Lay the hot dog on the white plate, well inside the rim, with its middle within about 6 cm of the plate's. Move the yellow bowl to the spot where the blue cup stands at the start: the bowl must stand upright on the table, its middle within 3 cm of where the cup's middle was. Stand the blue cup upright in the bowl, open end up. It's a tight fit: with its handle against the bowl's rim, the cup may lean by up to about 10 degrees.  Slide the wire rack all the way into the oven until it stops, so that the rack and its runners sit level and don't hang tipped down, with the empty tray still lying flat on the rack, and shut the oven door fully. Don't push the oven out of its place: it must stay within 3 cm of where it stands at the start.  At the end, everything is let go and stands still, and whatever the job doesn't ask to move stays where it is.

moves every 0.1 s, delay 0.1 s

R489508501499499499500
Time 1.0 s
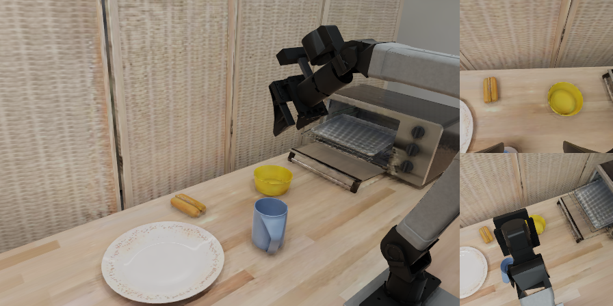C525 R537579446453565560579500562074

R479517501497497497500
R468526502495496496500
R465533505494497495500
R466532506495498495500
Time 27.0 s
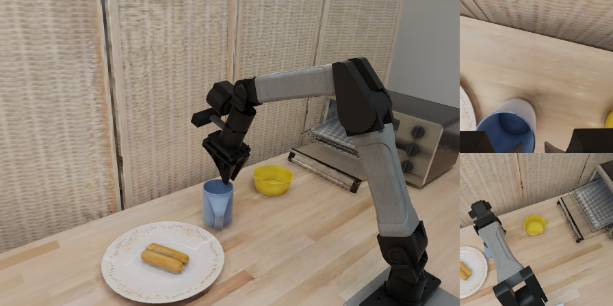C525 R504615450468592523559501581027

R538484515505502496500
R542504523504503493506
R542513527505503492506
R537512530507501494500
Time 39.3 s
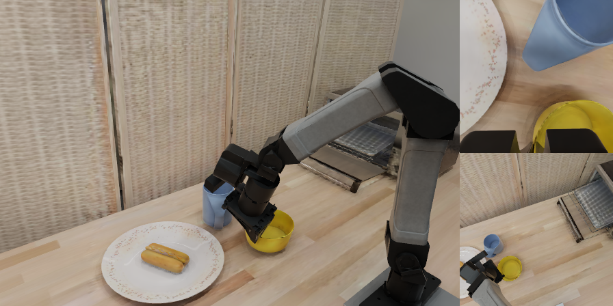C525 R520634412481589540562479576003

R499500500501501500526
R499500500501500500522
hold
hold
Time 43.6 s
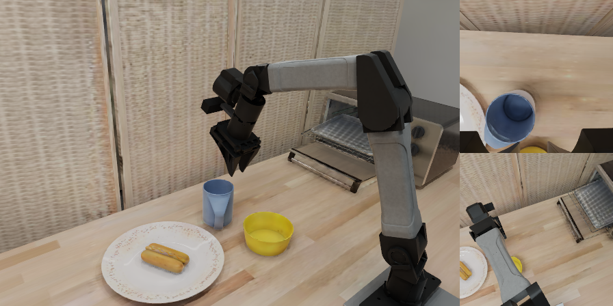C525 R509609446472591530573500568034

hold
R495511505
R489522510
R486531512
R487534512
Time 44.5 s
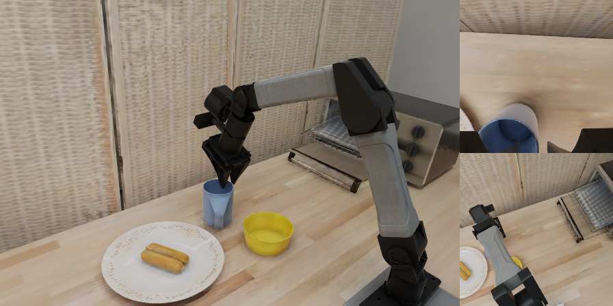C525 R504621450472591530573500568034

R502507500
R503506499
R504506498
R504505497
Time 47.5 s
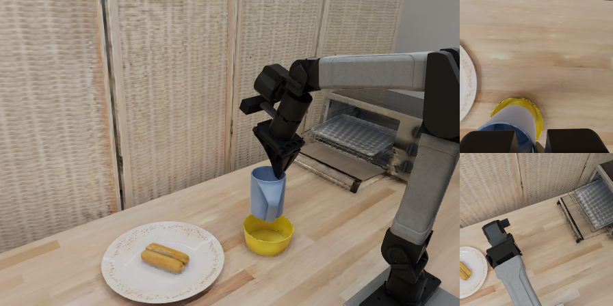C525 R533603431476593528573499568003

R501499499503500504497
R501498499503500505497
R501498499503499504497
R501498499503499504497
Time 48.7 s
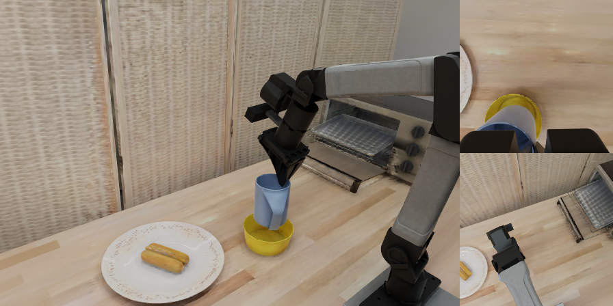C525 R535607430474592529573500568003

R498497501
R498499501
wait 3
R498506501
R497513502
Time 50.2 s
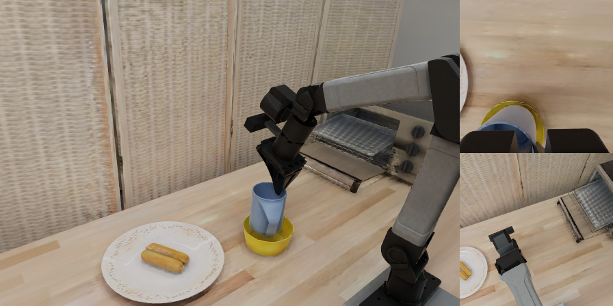C525 R534614431471590531573500568003

R502518498498501498497
R502518498498501498497
R502518498498501498497
R502518498498501498497
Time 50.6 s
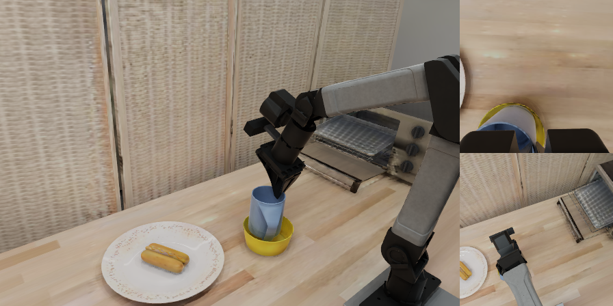C525 R534617432470590531573500568003

R502515498498501498497
R502512498498501498497
R502510498498501498497
R503510497498501498497
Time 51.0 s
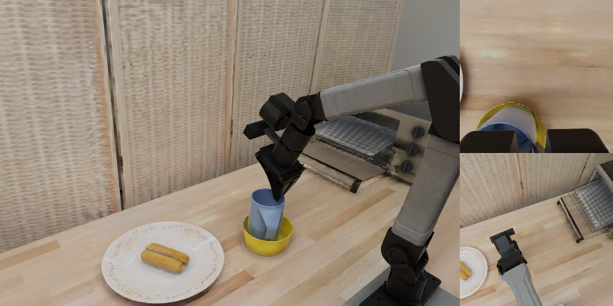C525 R533618432470590532573500568003

R503510497498501497497
R503510497498501497497
R503509497498501497524
R503506497498501498524
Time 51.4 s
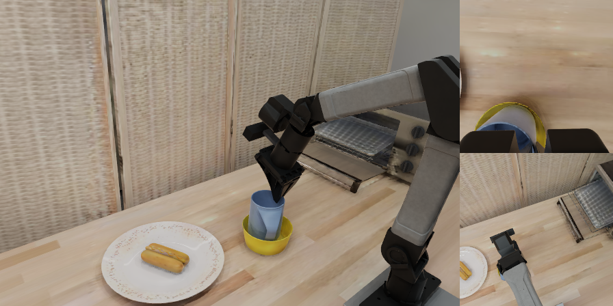C525 R534620432471591531573500568005

R501502498499501499520
hold
hold
hold
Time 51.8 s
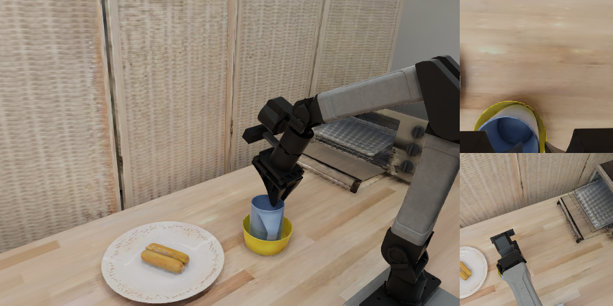C525 R534620431472591530573500568027

hold
hold
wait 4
R503487497
R504473494
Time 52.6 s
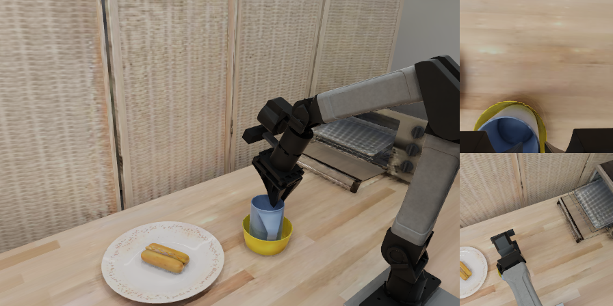C525 R534621431472591530574500568027

R506454494502502500500
R506438496505504502500
R511452508509511502500
R517475518511516501500
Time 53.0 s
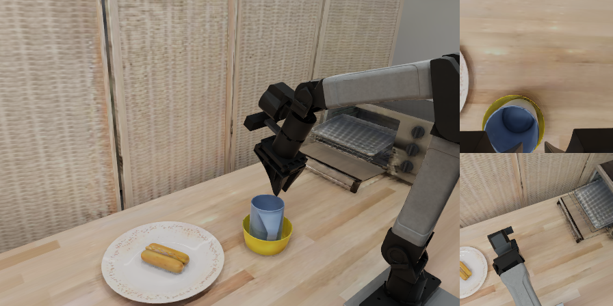C525 R534609430473591532575499566027

R522499525511521498495
R522508530511523498495
R519506536514524499500
R515502541517524501500
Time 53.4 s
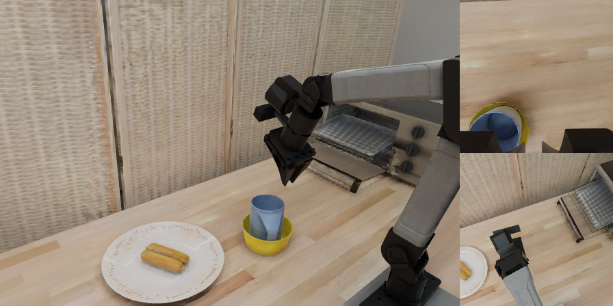C525 R540608435483588544585491552021

R513502543518524502500
R513504543518524502500
R514504543518524501494
R514503543518524501494
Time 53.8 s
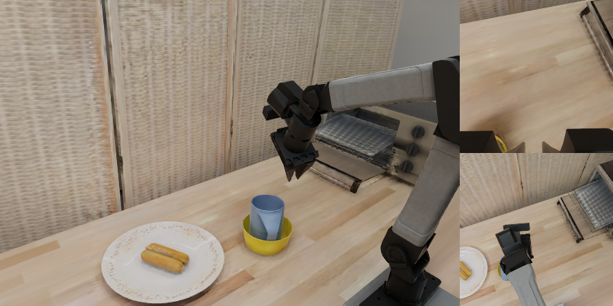C525 R545611446496581559594484530020

R515502543518524502495
R516502542518525502500
R516502542518525502500
R516502541519525501500
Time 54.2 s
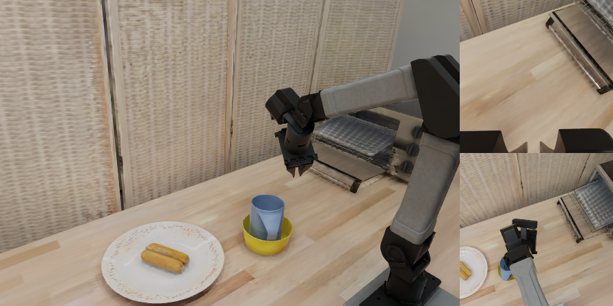C525 R549614456511572569598479505015

R516502541519524501495
R516500541519524502495
R517499541520524502500
R516496542520525502500
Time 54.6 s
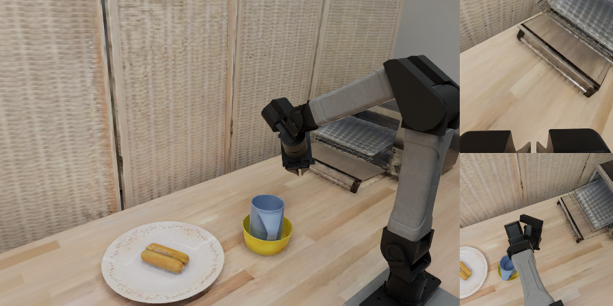C525 R554618466529562573596477481008

R514493544521525503500
R513491545522525503500
R515492543522524503500
R516494541521524502500
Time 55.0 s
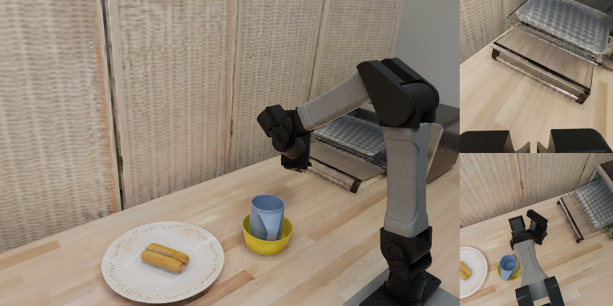C525 R559621477547550572588481456008

R517495539521524501500
R517495539521524501500
R524497538518521501492
R529498534514517501492
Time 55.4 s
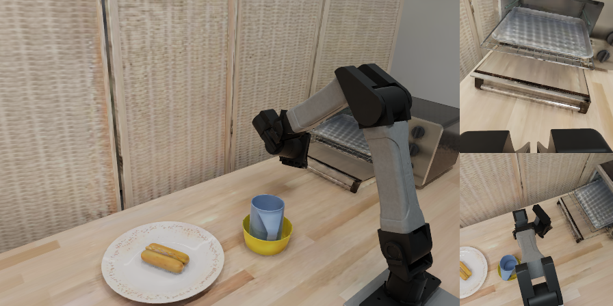C525 R562623488563538568576490436004

R530498529510513500500
R522496523508509500500
R514495522507505501500
R511495519506502501500
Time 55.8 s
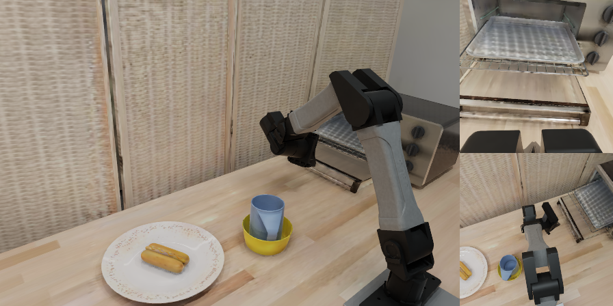C525 R571625495572533561566494426000

R511495519505501501500
R512496517503500501500
R511499514
R509501512
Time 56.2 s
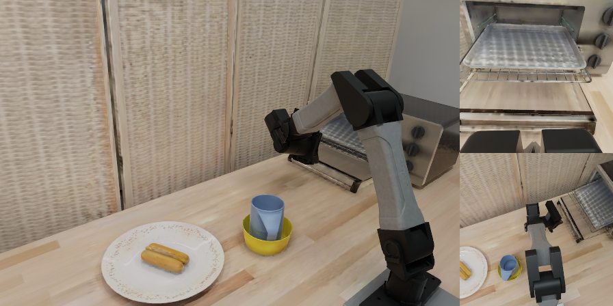C525 R574624499573531561565497424000

R507503511
R507505511
R507506510
R505506508
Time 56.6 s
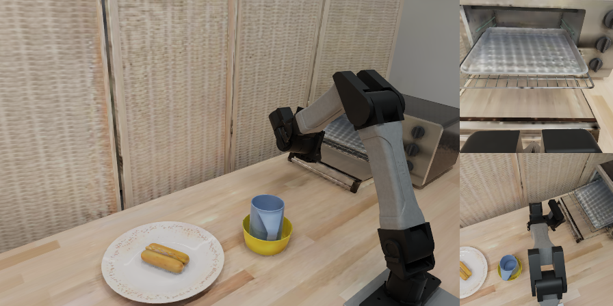C525 R577623501573530561565498424000

R503505506
R501504504
R500504504
R501504503
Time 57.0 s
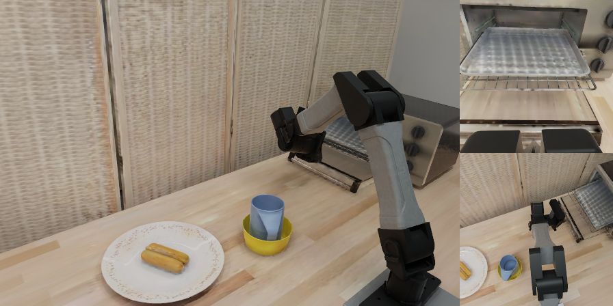C525 R577624502573530561565498424000

R501504503
R501504503
R501503501
R501502500
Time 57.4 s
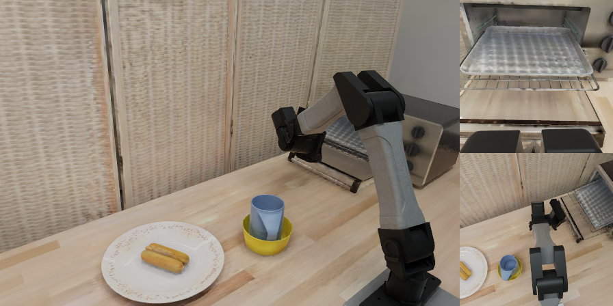C525 R578624503572531562566498425000

hold
hold
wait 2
R513499508501500499500
R525500517502500499500
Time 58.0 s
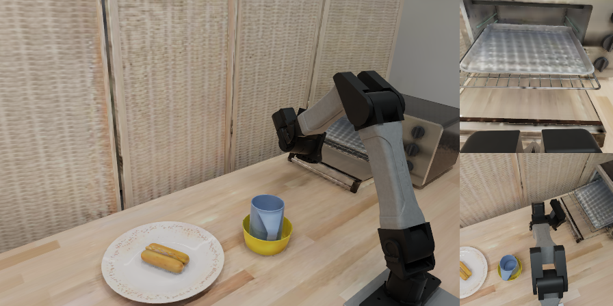C525 R578625503572532562566498425000

R524500516
R527500519502499498500
R525500522502497498500
R518500519502496498500
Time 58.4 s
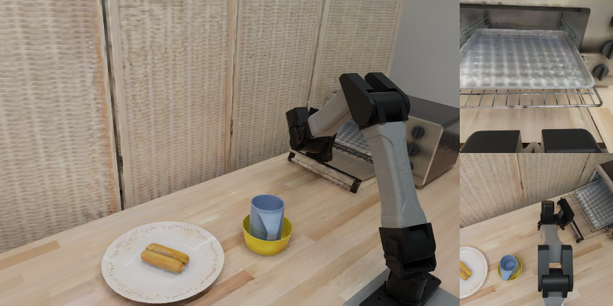C525 R588625508573530561564498424000

R517499521502497499500
R518497522501497499500
R520496525
R521492529
